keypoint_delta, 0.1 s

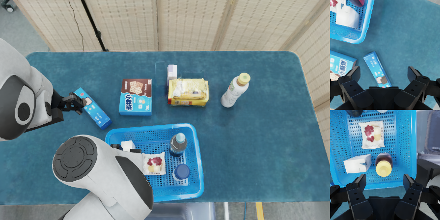R -133 632 41, 0 100 0, -2 0 -100, 66. L -304 581 204, 0 100 0, -94 0 -33, 85. Camera 854, 1 93 36, 100 -1 0

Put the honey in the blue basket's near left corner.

done
